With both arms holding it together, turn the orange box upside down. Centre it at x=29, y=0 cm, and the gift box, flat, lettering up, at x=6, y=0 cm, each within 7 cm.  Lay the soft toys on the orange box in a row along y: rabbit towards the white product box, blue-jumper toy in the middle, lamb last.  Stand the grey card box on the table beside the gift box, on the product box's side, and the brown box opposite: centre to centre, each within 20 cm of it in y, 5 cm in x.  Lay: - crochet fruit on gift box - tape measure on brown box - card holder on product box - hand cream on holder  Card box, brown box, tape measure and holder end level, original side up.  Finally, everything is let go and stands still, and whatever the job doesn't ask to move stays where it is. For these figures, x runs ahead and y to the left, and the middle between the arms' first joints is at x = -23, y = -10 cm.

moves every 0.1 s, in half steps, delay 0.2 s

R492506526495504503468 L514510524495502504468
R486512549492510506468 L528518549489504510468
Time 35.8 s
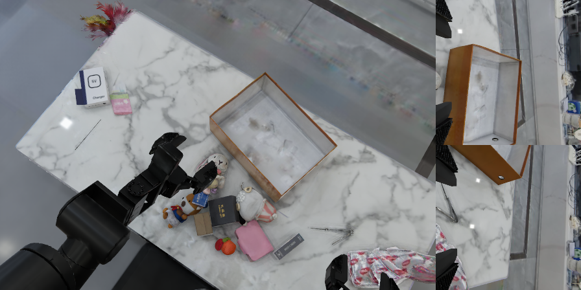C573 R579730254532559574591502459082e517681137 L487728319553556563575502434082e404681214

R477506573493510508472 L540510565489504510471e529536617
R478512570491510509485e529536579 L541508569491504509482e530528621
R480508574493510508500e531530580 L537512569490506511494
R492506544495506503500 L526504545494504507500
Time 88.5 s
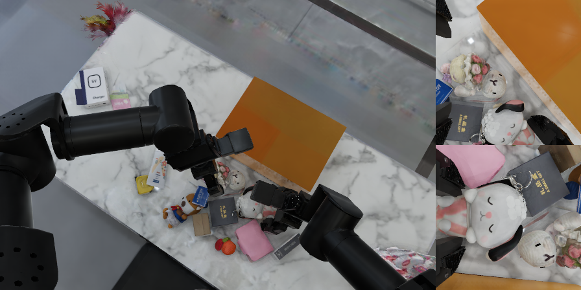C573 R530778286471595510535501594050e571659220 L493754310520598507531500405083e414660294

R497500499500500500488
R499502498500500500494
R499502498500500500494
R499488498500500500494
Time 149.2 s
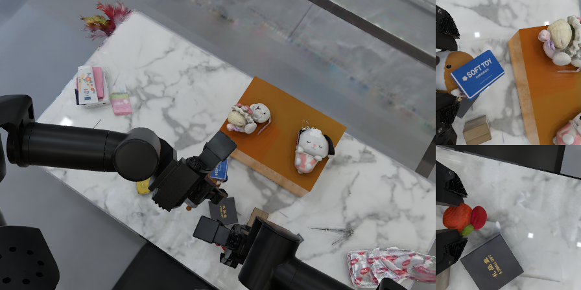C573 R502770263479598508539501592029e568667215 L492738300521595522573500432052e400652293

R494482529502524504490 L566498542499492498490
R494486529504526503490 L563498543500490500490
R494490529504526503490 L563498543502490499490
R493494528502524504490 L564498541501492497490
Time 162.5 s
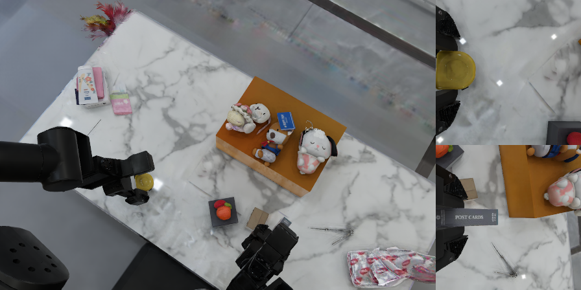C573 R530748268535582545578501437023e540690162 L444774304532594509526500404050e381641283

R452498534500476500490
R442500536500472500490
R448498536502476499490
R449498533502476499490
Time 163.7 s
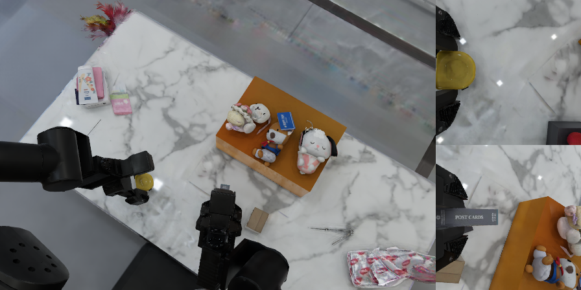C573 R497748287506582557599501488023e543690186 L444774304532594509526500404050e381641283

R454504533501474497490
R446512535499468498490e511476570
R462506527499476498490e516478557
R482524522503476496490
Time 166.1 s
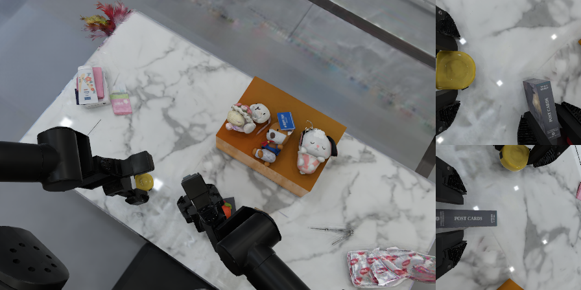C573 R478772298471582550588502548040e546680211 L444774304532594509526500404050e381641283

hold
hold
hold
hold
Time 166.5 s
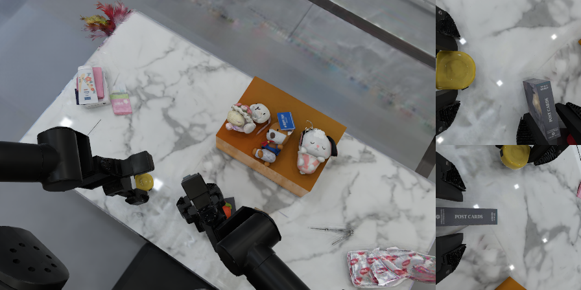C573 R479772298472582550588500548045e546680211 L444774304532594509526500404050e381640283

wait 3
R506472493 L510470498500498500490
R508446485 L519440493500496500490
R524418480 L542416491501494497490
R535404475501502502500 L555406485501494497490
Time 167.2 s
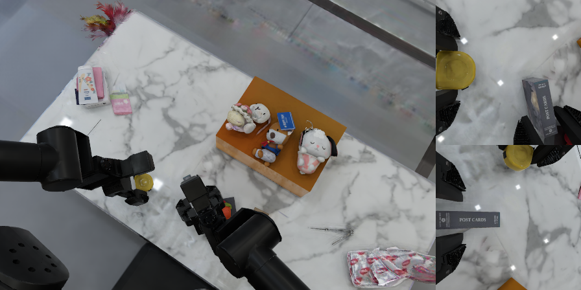C573 R479770295472583549588500548045e549680210 L444770303532594509528500404050e380638283

R548430475501504502500 L568438481
R551456476504504503500 L571474482501498497490
R558474468502506499500 L574490474499496498490
R535484477 L553492481
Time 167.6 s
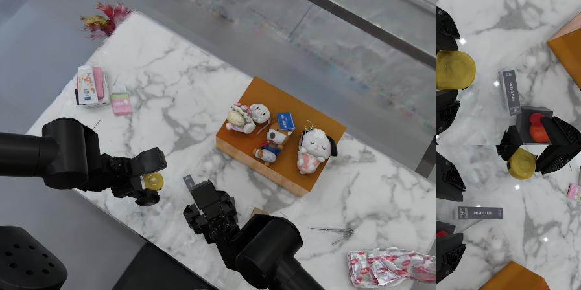C573 R487756289473582550589501546045e560679204 L455756301532594511531501405050e379633284

R533482480500504500500 L554496483
R546482471498506501500 L559500481500496500490
R560482467500506500500 L578498474
R539486479e520498464 L553498481
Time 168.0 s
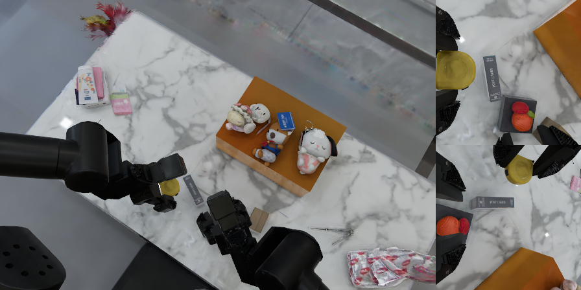C573 R496752283475583550590501543045e567678197 L466755297531594512534501406050e383640286

R537484480500504500500e518498463 L552498484499498498490e525544497
R544480471498506501500 L560500483e536556496
R560482467500508500500 L577500470498496496490
R539486479 L551502481
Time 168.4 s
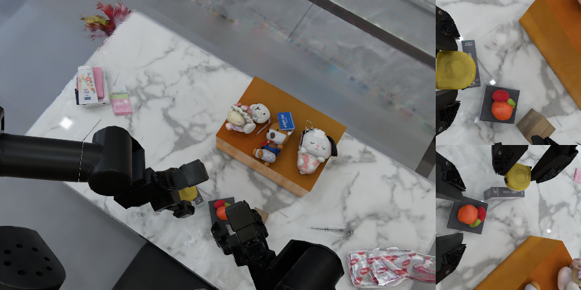C573 R505749278477583551591501541045e573676189 L477755293531594513535501406050e390649287

R536486478500504500500 L551502481497498499490
R544480472498504501500 L562500482500496500490
R560480467500506500500 L578496474499496498490
R540484481 L551500481
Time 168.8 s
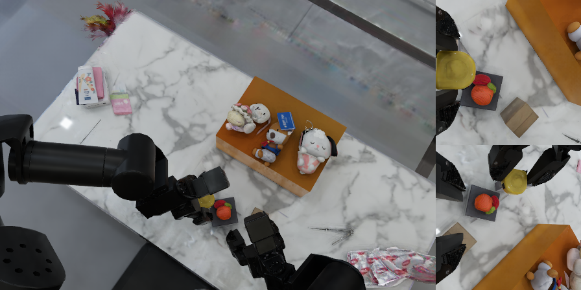C573 R514747272478583551593501537045e579673181 L489755289531594513538501407050e397658287

R536486478500504500500 L551500482
R546482471498506501500e519480456 L559500481500496500490
R560482467499506498500e522472448 L575498471
R538484478 L550502479
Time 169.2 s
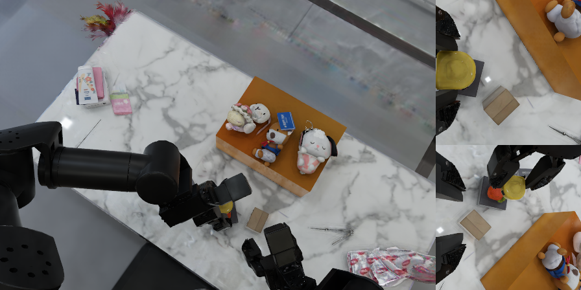C573 R524744266480584551594501534045e585668173 L500755286531594514540501408050e407665286

R539484479500504500500 L550502479500498500490e545532483
R549482472500506500500 L560506476500494500490e558538477
R562482466499508498500 L575504467496494497490
R536486478 L546504480
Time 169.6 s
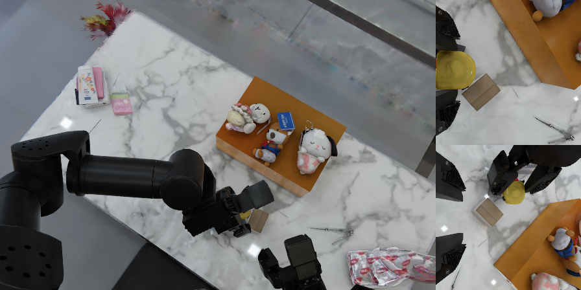C573 R533741260482584551595501531045e589662165 L512755282530594515542501409050e417672284

R539484479500504500500 L528516489
R550480470501504502500 L518532491
R563482464499506498500 L521538488498498501490
R536488478 L513524490
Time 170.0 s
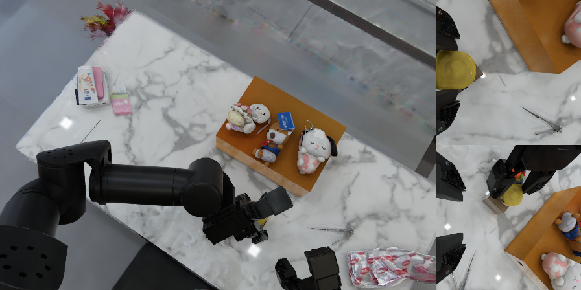C573 R543738254484584551596502527045e593654157 L521757279531594515544500410050e425676282

R530488484500504500500 L504518494
R536486478 L500520496
R544486477500504500500 L499520494
R532488483 L501516493
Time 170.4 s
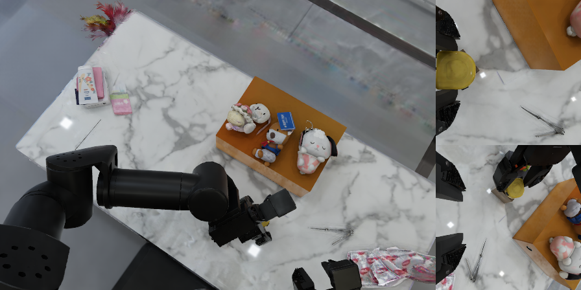C573 R551735249486585551597501524045e595645151 L523762279530594515545500411050e428677280

R524490486500504500500 L501512493
R519492489 L501508493500500500517
R516494492 L501504493500500500517
R514494493 L502502495500502500515
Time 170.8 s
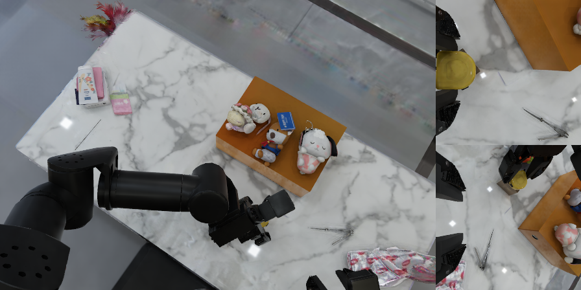C573 R558733245487585552598502522045e596638146 L523765279530594515545500411050e428678280

R514494493 L502502495500502500508
R514494493499502498500 L502502495
R514494493 L502502495
R512494497 L502502495
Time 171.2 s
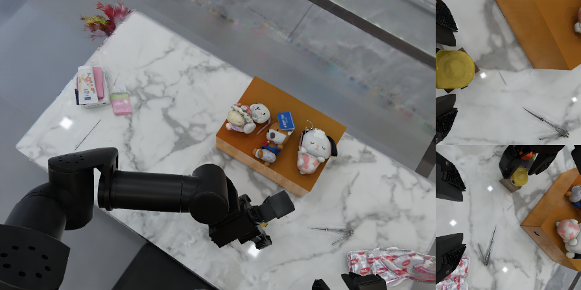C573 R560733243487585551598501521045e597635145 L523765278530594515545500411066e429678280

R506496499 L502502495
hold
hold
hold
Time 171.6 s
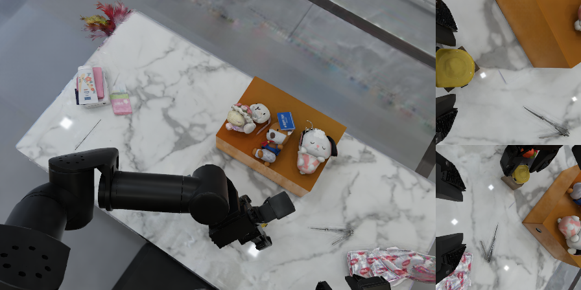C573 R562732242488585551598501521045e597633144 L523765278530594515544500410066e428678280

L495470498
L491440495
L468422511501496497500
L445420524501494497500
L432448534502494499500
L437472534502494499500
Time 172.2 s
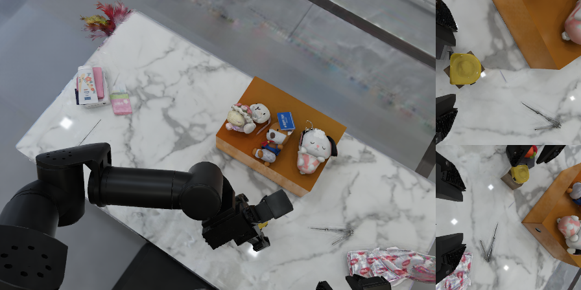C573 R562732242488585551598501521045e597633144 L518753278531594515545500411066e423676281

L432486534502492499500e432476497
L457490522e455486493
L456490523502494499500
L445486528501494497500
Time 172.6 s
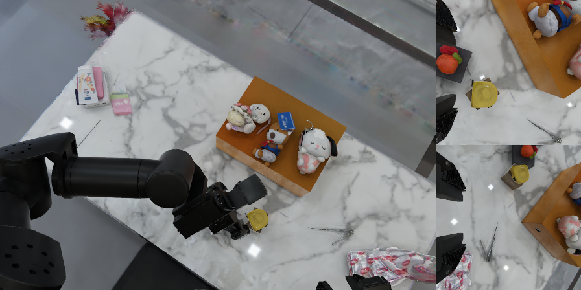C573 R562732242488585551598501521045e597633144 L506747284531593518549500413066e409670283

L432486539502494499500
L456490528
L457488527502494499500
L446484530502492499500
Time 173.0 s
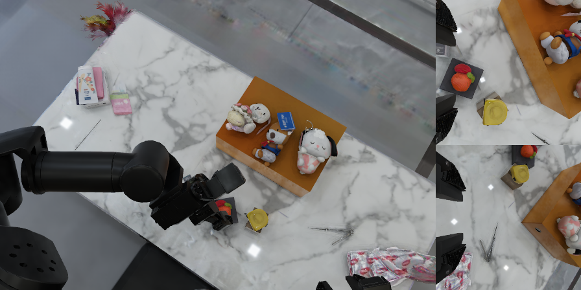C573 R562732242488585551598501521045e597633144 L496745289531593519552500415066e398663283

L432486539503494501500
L456490523
L455490526504496498500
L447486527503494496500
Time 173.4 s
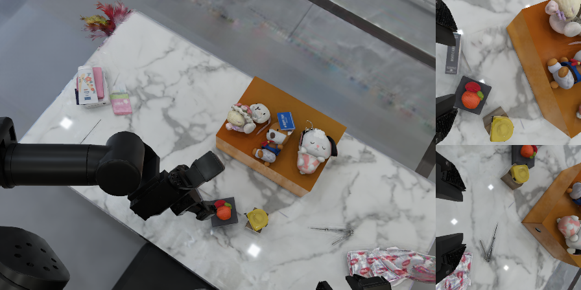C573 R562732242488585551598501521045e597633144 L485743295531593521555500417066e389654283

L429486538503492501500
L456488523
L456488523502496499500
L446486526501494497500
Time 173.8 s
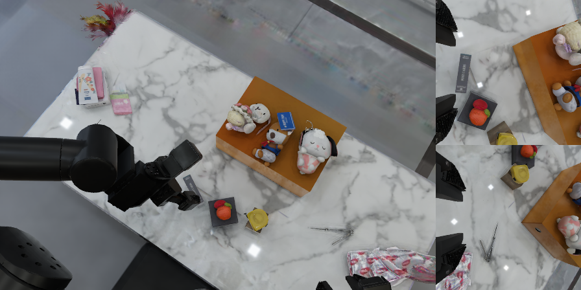C573 R562732242488585551598501521045e597633144 L475740300532592523559500419066e382642283

L429486538503494501500
L456490523
L457490522503496501500
L455490521502494499500
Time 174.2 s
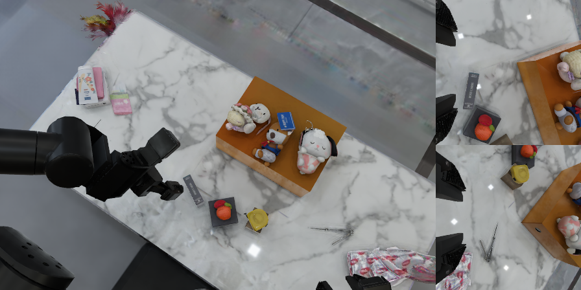C573 R562732242488585551598501521046e597633144 L465738305532591524562499421066e377629283

L449492522
L459494515501496502500
L467494515
L474496510
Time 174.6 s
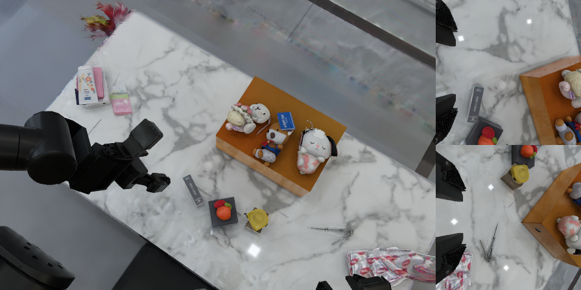C573 R562732242488585551598501521046e597633144 L457736310532591526564500423066e376619283

L478498510
L480498509500498500500
L484498508e505476506
L481498507e507476506
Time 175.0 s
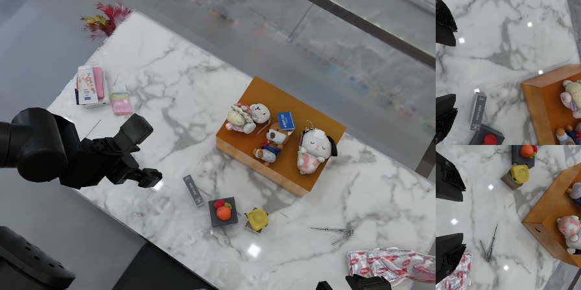C573 R562732242488585551598501521046e597633144 L453735312532591527565500424066e376614283

L483496506501498502500
L486496507
L490498502
hold
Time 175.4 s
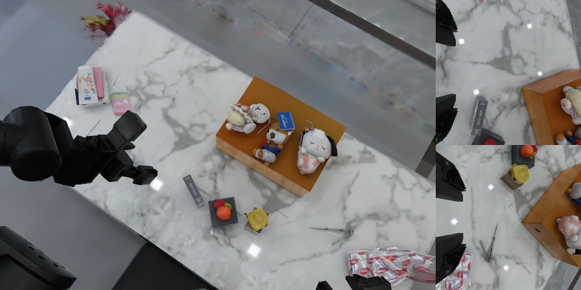C573 R562732242488585551598501521046e597633144 L450734313532591528566500425066e376610284

hold
hold
hold
hold
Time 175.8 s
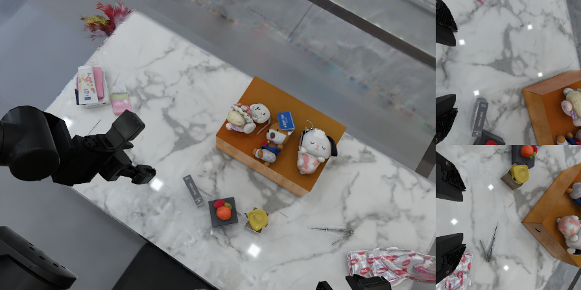C573 R562732242488585551598501521046e597633144 L449734314531591528566500425066e376609284

hold
hold
hold
hold
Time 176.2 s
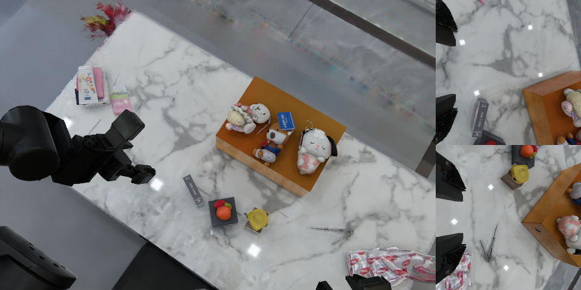C573 R562732242488585551598501521046e597633144 L449734314531591528566500425066e376609284

hold
hold
hold
hold
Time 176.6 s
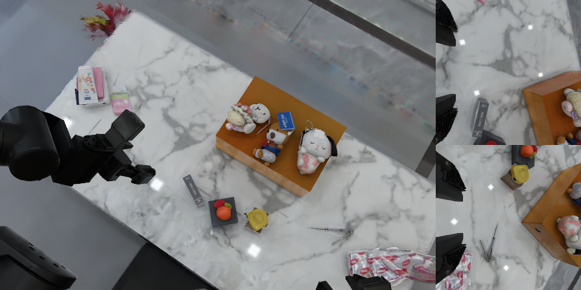C573 R562732242488585551598501521046e597633144 L449734314531591528566500425066e377609284

hold
hold
hold
hold
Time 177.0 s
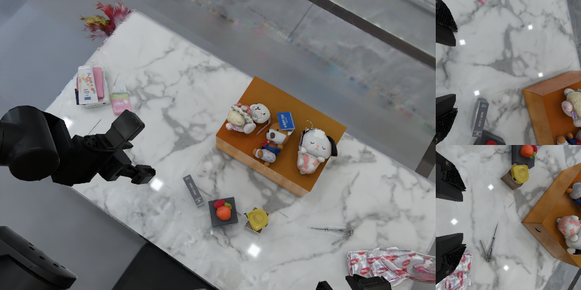C573 R562732242488585551598501521046e597633144 L449734314531591528566500425066e377609284

done
